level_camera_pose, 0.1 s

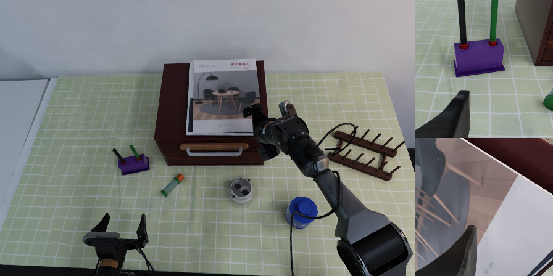R 80 720 409, -24 83 50, 36 55 -75, 100. L -299 799 186, 4 30 95, 100 0 -4, 100. Camera 945, -7 88 48, 100 8 0
R520680352476583550536555425100 L425700296504530595600500496100

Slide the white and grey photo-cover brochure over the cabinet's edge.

R520681352476583550536555425100
